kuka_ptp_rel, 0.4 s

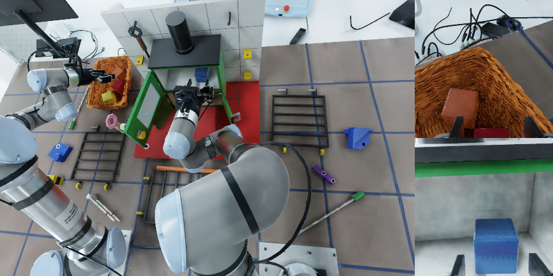R joints 119 -51 104 -215 -123 10, 659 -18 224, 96 -8 -27, -9 -100 0, 63. L joints -65 -125 -96 -16 57 41, 790 448 136, 64 -28 -72, -41 -91 -1, 61. Camera 160 -198 895, 37 18 -91, 7 -98 -16

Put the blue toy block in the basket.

R: PTP_REL {A1 -0.91, A2 1.56, A3 -2.25, A4 0.54, A5 0.86, A6 -0.30}
R: GRIP(63.8)
L: GRIP(60.8)
